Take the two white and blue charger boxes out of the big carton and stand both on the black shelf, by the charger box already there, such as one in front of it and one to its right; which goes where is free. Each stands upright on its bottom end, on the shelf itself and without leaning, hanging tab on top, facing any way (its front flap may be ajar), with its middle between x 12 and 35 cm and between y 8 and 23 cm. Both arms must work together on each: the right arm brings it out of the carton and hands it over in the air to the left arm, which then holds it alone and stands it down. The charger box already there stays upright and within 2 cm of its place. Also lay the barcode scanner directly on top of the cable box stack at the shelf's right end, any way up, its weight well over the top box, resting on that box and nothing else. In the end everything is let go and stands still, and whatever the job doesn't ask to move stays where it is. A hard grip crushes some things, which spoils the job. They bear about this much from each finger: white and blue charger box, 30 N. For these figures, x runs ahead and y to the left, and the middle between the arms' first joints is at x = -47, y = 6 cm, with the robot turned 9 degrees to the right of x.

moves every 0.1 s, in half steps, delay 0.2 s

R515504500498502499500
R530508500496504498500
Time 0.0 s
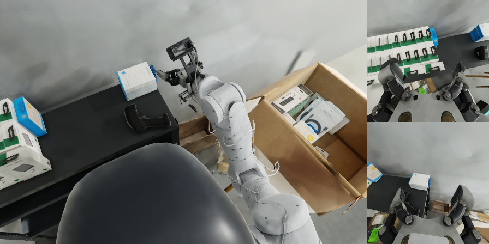C561 R489643386445524580582499557121e553694303 L354642313479558579597500526120e378651200

R568516503491510496500
R599524504487516494500e565494500
R620526504485520494500e586490498
R628530506482520490500
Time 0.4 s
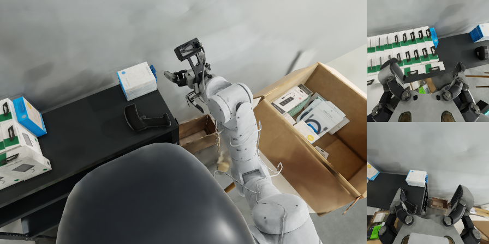C561 R504647386452532581586501551121e560693302 L354642313479558579597500526120e378651200

R633530505482520492500
R633528505483520493500e604476482
R632530503483520493500e631460474
R636532503482522490500
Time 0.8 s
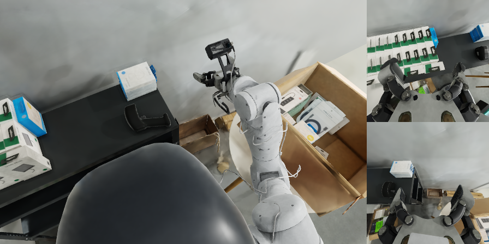C561 R529653386464545582592503539121e579689300 L354642313479558579597500526120e378651200

R635536500480524491500
R632536496479524493500e599450453
R631538494479526493500e591446450
R632538492476528494500
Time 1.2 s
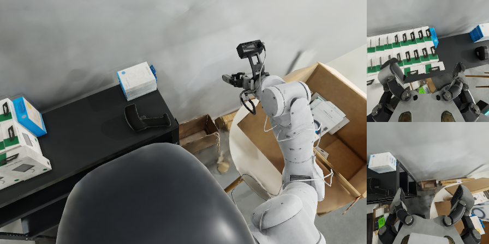C561 R552659386477556579597503526121e597682294 L354642313479558579597500526120e378651200

R630540487476528496500
R632540483475530498500
R630542478472532499500e558436451
R629542475472532499500
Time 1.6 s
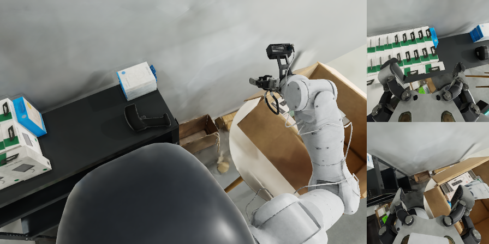C561 R578667384493570572600504506121e611672284 L354642313479558579597500526120e378651200

R628542473472534499500
R627544468471538501500
R623544468471538502500
R621546468471536502500
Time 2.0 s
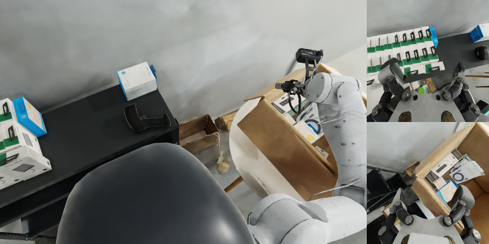C561 R607676377509584554597504477121e620658276 L354642313479558579597500526120e378651200

R608554468471536507500
R594560469472538510500
R577570473474540515500
R562576472477540518500
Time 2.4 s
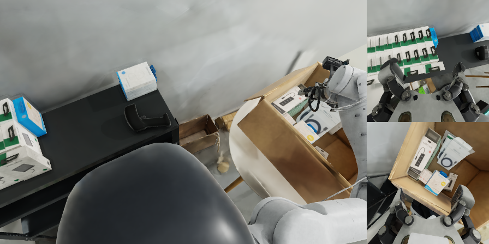C561 R626686372515592535589503454121e623651275 L354642313479558579597500526120e378651200

R543588475479540524500
R531594479480542526500
R523584482482536522500
R518572484486530518500
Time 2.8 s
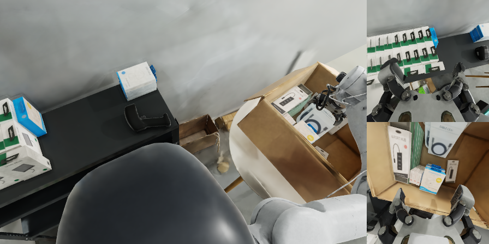C561 R635703367506598517570508429121e622648278 L354642313479558579597500526120e378651200

R511548490491522511500
R509530493494514508500
R503512499498504504500
R503504499
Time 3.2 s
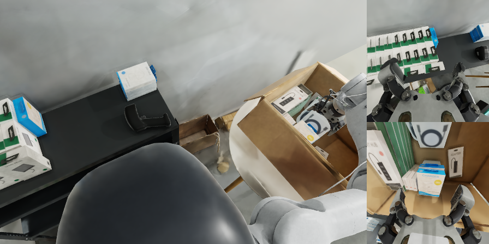C561 R637714365498600509557509418121e621649281 L354642313479558579597500526120e378651200

hold
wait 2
R498508499
R497518497500502500500
R494538493500506500500
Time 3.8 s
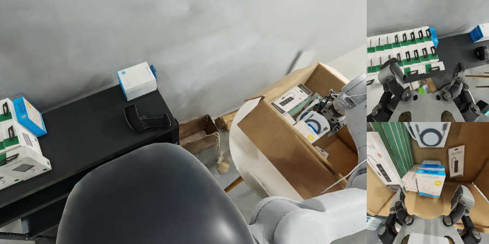C561 R638715365498600509557509418121e621649282 L354642313479558579597500526120e378651200

R491554490500506500500
R490558489e502504496
R492556494499504502500e498500504
R498550495
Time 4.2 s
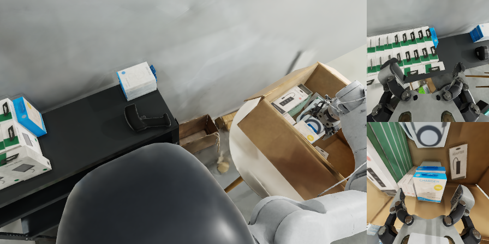C561 R636724364497599511554510416121e621651281 L354642313479558579597500526120e378651200

R501544498
R498534504
R501530503
R501520503498500499493
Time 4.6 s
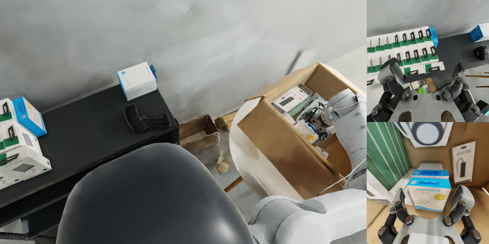C561 R635734364498600509553509416121e620652282 L354642313479558579597500526120e378651200

R502512501498500499493
R501504503500500500486
R500502500500500500486
R500500500500500500486
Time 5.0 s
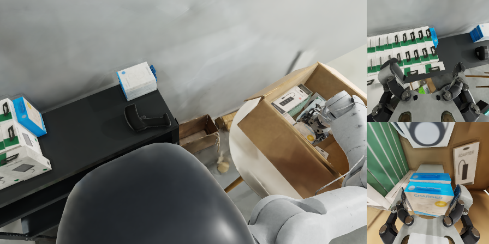C561 R635736364498600509553509416114e620652284 L354642313479558579597500526120e378651200

R502500501500500500493
R500500500500500500493
R500500500500500500493
R503490499
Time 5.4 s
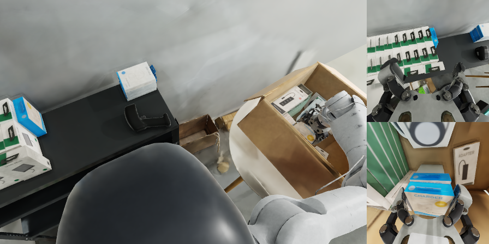C561 R635736364498600509553509416114e620652284 L354642313479558579597500526120e378651200

R504482500
R507458503
R511438505 Le497484488
R513414510508494491490 Le496480485
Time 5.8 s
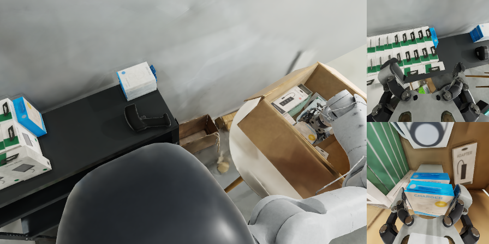C561 R636732363498600508553508416114e620651283 L354642313479558579597500526120e378651200

R512398512512488481490 L496500498
R508380512521482472490
R510370513527476464490
R502368512527474464490
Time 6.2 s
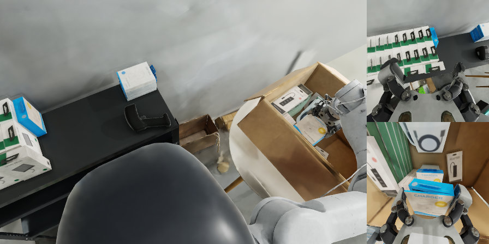C561 R640709366514597519563506422114e623649275 L354642313479558578597500526120e377649198

R497372512527474464490 Le497482488
R478386516526472470490 Le497480486
R461398516524470475490e494538480 L497500497
R431414523525468483490
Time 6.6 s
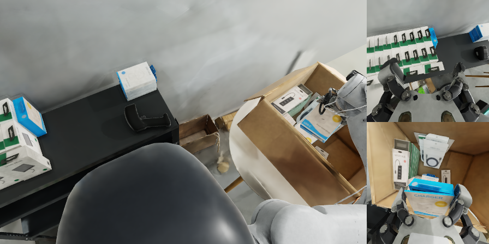C561 R639685368531586540578501437114e624651267 L354642314479558578597500526120e377647198

R411428524525466487490
R393444525523462492490
R382452525521462496490
R374460524519460497490e488534517
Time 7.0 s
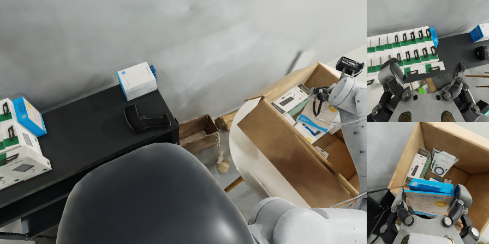C561 R623673373527576559590502456113e623656266 L354642313479558578597500526120e377647197

R371462525519460495490e487536525
R370462524520462498490 Le499488493
R370462522519460497490 Le497486492
R372466519518460499490
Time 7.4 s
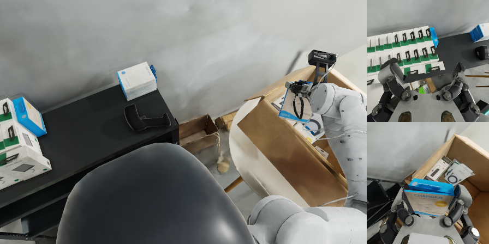C561 R597665378510567574599504483113e621660269 L355642314480558579597499525120e377646197

R371468516518462499490
R371472511518464499490e490508537
R370474509518464499490e489506541
R369474504516466503490 L507502503
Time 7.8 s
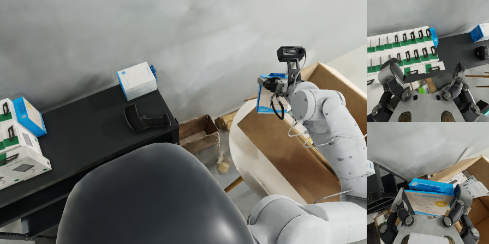C561 R570659381488557581599503512113e620660275 L354642313479558578597500526120e377645196

R369476500516466503490 L513504506502500501500
R371482496516466503490 L532512512506502501500
R370486494514468502490 L546524515508504501500
R368490486514468504490 L565534522508506501492
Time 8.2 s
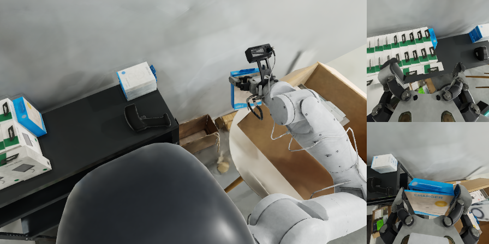C561 R540654382464545582592503538113e618656284 L359643315479555581597499525120e377646195

R367492484513468506490 L577538525510506502492
R369496480513470506490 L586540529512508503490
R372498479513472506490 L589546530512508503494
R372502477510470507490 L592546529513508501492
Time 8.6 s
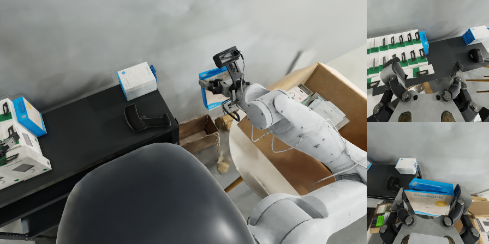C561 R516652379447535577583503556113e616645293 L371648320481548585598500522111e378650194

R372506477508468506490 L594546530511508500495
R373510475508468506490 L592546529511508500492
R373512475508466506490e421400566 L592544529513508501495
R371510475508462508490e409420565 L592544529513508501492
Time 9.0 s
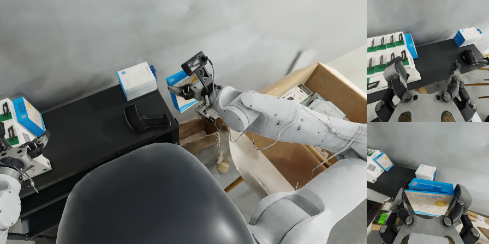C561 R489650374428525565568503574113e607627306 L389655327483539591598500518102e380658197

R374508478509462508490 L594546530513508501495
R372510477507462509490 L590544528511508500493
R371508477506458511490 L591544526511508500495
R371508475506456511490 L575536524508506501494
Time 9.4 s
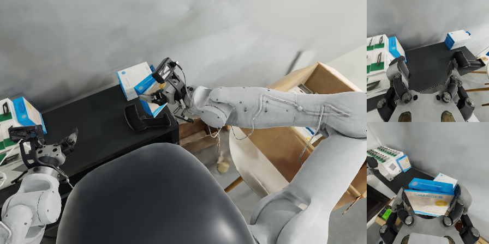C561 R462651368411515543543502590113e589615318 L406662333486529595599501514093e384666203

R371508477503454512490 L564536519504506500500
R370506474503454512490 L540522513504504500500
R372506479505454513490 L525518507
R389506480503460512490 L510510502
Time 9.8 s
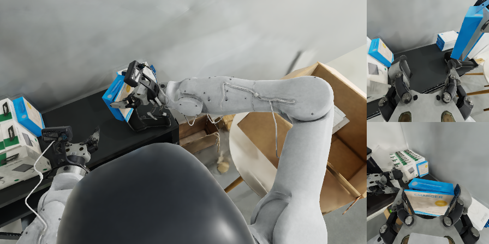C561 R432652361400504505505502600113e562618328 L419668337490522597599501510087e388672208

R405506487502468510490 L504506502
R436504492501480507490 L502504501
R458502497502488505490 L502504501
R480500500501494503490 L502504501
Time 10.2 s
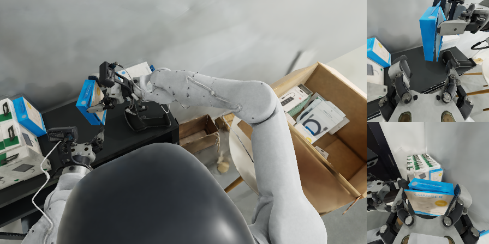C561 R415653358401498483483500599113e542625330 L420668337490522597599501510087e389673208

R493496501 L500504500
R499496502
R499496502
R498494499
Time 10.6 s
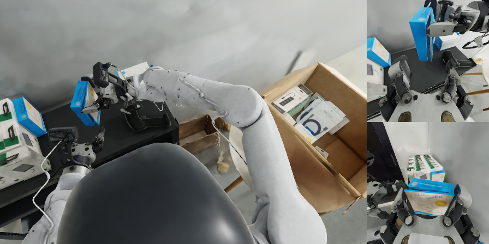C561 R414653358402498482482499598113e538627329 L420668337490523597599501510087e389673208

R498494499
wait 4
L499502506
L499504513
L498506530
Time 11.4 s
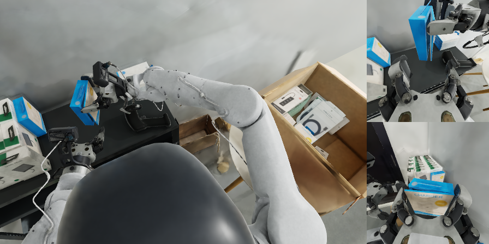C561 R414653358402497482482499598113e538627329 L420669338490523597599501510087e389674209

L494504543
L491504551
L492506553
L492504549
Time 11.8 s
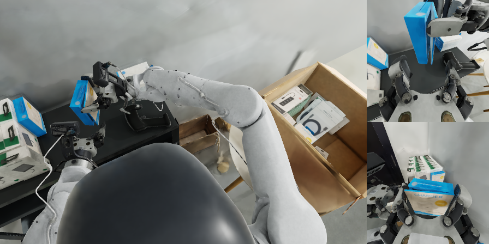C561 R414653358402497482482499598113e538627329 L418671346490523597599500510087e391675215

L493504541
L494500528502500501494
L498498519502500501494
L500496509502500501487
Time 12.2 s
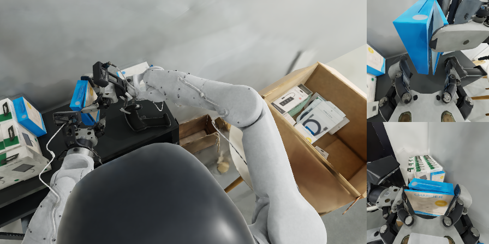C561 R414653358402497482482499598113e538627329 L417673353490523597599500510085e393675220

L501496503502500501487
L502496501502500501487
L502496501500500500487
L502496501500500500487
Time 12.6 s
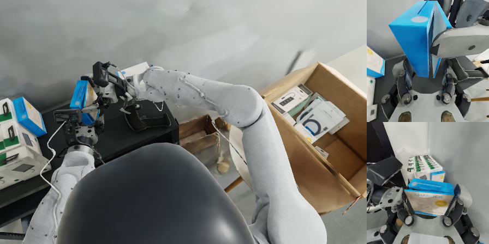C561 R414653358402497482482499598113e538627329 L417673354490522597599501510068e394676221

L502498501500500500487
L502498501500500500487
L500496500500500500487
L500498500500500500487
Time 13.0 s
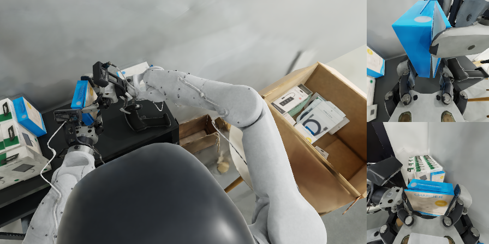C561 R414653358402497482482499598113e538627329 L417673354490522597599501510050e394676221

L500498500500500500487
L500500500500500500487
L497500501500500500487
L497500501500500500494
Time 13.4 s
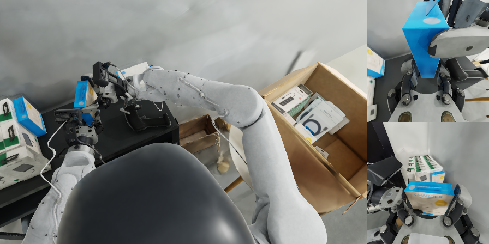C561 R414652358402497482482499598113e538627329 L417673354490522597599501510037e394676221

R500502500500500500514 L500500500500500500494
R500502500500500500508 L500500500500500500494
R500502500500500500505 L500500500500500500504
hold
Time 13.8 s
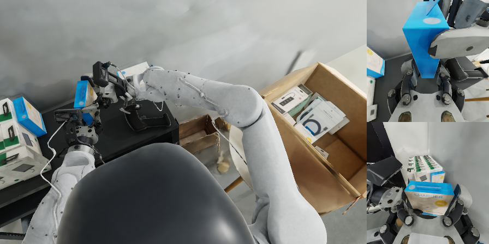C561 R414652358402497482482499598118e538627329 L417673354490522597599501510037e394676221

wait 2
R508502501 L487500499
R514502504 L475500498
R532502507 L436504496502496501500
R544500508 L410510496500492500500
